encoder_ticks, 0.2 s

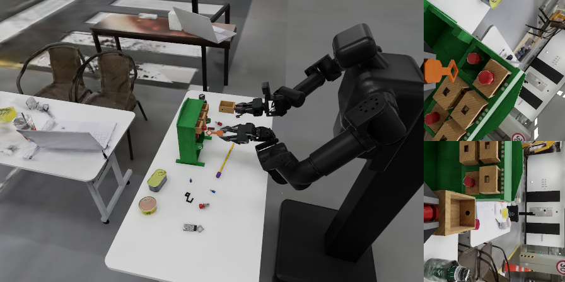R joints -11 -52 52 -119 -47 -1 -51, 473 -173 201, 97 5 -22, 6 -100 1, 20. L joints -45 19 -102 -85 73 -58 65, 511 7 178, 98 -2 -19, 10 -80 59, 26. Camera 330 950 1042, 17 -70 -69, -97 -24 0
1928,1460,2635,689,1511,2039,1469,20,1530,2264,892,1080,2876,1383,2785,26

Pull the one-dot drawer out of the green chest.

1928,1460,2635,689,1511,2039,1469,9,1452,2304,819,1031,2806,1541,2882,0
